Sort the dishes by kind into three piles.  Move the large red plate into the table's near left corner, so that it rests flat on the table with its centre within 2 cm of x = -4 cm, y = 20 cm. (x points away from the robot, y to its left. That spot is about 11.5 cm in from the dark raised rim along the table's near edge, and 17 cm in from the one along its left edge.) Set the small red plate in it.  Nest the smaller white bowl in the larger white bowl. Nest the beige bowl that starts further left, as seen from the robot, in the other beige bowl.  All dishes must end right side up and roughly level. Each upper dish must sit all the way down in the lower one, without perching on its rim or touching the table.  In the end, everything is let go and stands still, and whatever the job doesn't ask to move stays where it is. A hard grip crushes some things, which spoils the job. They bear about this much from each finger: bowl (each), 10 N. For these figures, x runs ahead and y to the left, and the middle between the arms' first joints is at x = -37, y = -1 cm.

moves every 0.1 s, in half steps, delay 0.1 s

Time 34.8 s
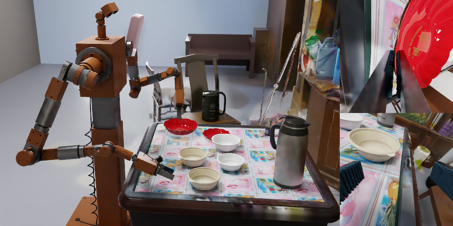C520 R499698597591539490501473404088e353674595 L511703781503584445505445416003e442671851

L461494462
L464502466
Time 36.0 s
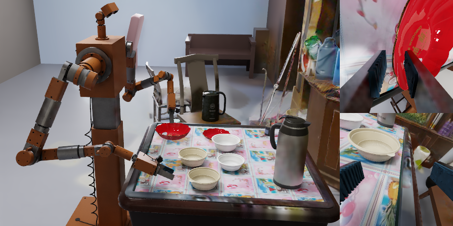C520 R499698597591539490501473404088e353674595 L501707771503583445504445417030e435676846

hold
hold
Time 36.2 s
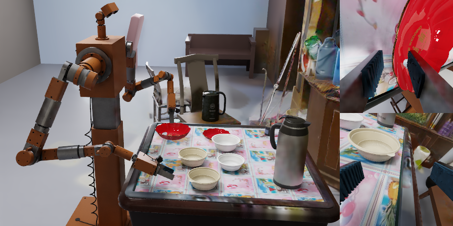C520 R499698597591539490501473404088e353674595 L501707771503583445504445417030e435676846

L507480505
L518462512
L562454511
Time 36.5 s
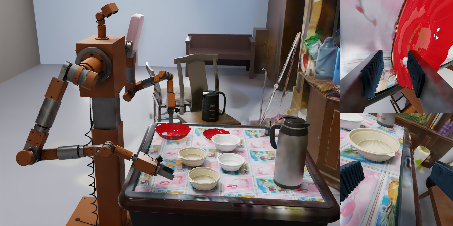C520 R499698597591539490501473404088e353674595 L501704772502583445505445417030e439675846

L599454504498500498500
L622464496496500498491
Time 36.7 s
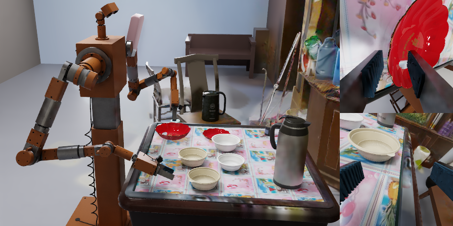C520 R499698597591539490501473404088e353674595 L511699772502583444505444417030e448672846

L630480491494500499491
L631492484494500499495
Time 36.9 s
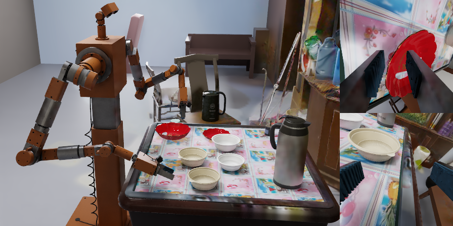C520 R499698597591539490501473404088e353674595 L525698772502582443505443418023e459670844

L631498482492500499500
L627506481492500499500
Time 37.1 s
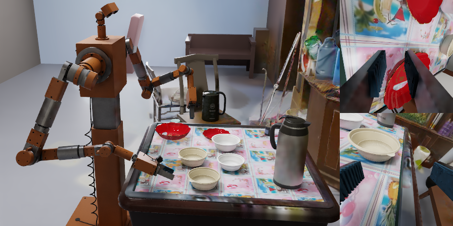C520 R499698597591539490501473404088e353674595 L538698770502580440505440420023e469667840

L623510481494500499500
L601516484
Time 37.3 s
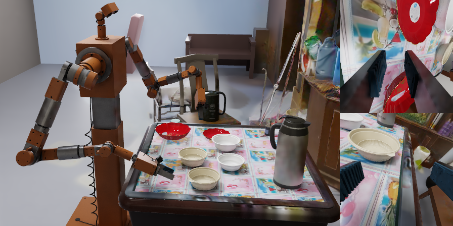C520 R499698597591539490501473404088e353674595 L551700768502579439505439421023e477665835

L581518486496500498500
L553516490
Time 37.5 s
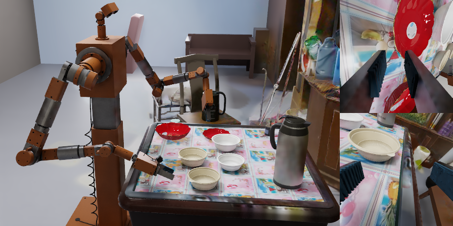C520 R499698597591539490501473404088e353674595 L559702767503578437504437422023e483662831

L534512494
L514508498
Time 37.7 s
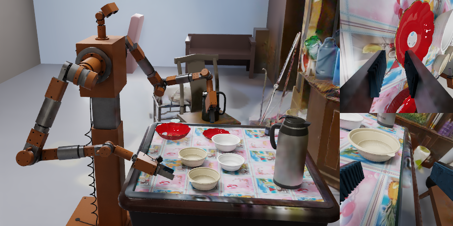C520 R499698597591539490501473404088e353674595 L563704766503578437504437423023e486661829

L504502500
hold
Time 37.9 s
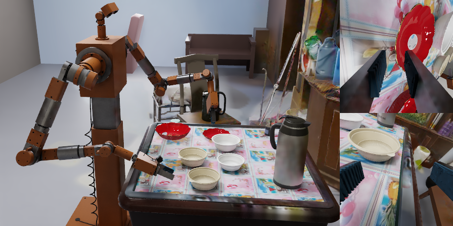C520 R499698597591539490501473404088e353674595 L564704766503578437504437423023e486661829

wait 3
L499510490
L500520482
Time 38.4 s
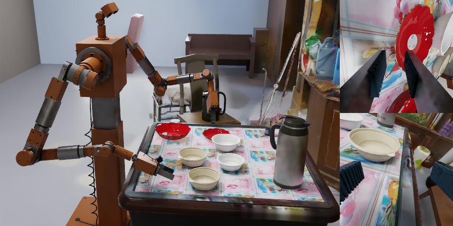C520 R499698597591539490501473404088e353674595 L564704766503578437504437423023e487661828

L499526478502498502500
L501528478
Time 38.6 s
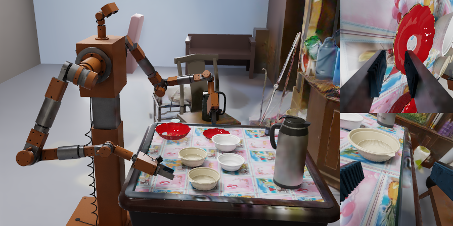C520 R499698597591539490501473404088e353674595 L564707764504578438504437422023e487662826

L500524480
L500520484
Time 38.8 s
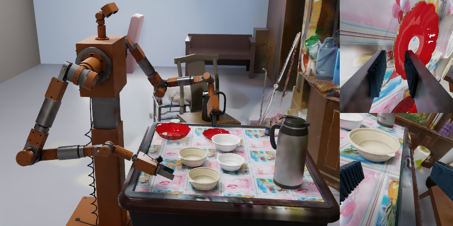C520 R499698597591539490501473404088e353674595 L564709761503578438505438422023e487662825

L501514488
L499510492
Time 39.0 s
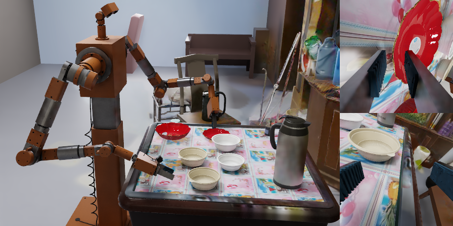C520 R499698597591539490501473404088e353674595 L565711760503578438505438422023e487663824

L500506496
hold
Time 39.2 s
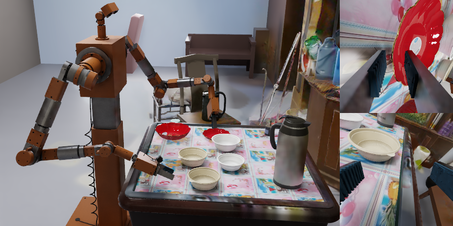C520 R499698597591539490501473404088e353674595 L565712760503578438505438422023e487663823

hold
hold
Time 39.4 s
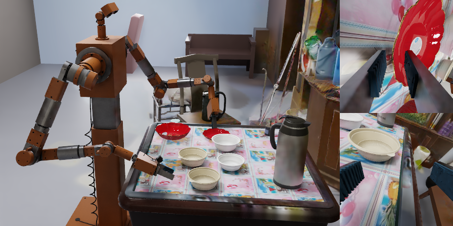C520 R499698597591539490501473404088e353674595 L565712760503578438505438422023e487663823

L500500500500500500478
L500500500500500500478
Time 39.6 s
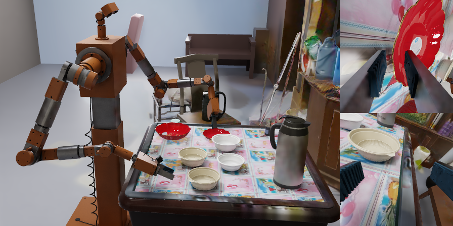C520 R499698597591539490501473404088e353674595 L565712760503578438505438422013e487663823

L500500500500500500487
hold
